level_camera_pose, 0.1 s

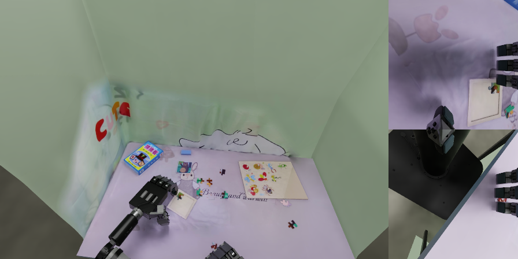R 106 859 51, 0 98 -19, -7 -19 -98, 114, tips -112 -42 144, -160 -172 129, -134 -192 129, -109 -213 122. L -124 850 329, 3 98 -19, -19 19 96, 114, tips -109 42 144, -160 173 128, -134 194 125, -108 213 119. Base. Camera 885, 0 71 71, 100 -1 0
R526715263500598481493481402114t500500500i500500500m500500500r500500500 L469712332503598481481519596114t500500500i500500500m500500500r500500500 B500500500

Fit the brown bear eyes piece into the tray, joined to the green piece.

R527715263500598482493482402114 Lm500499500
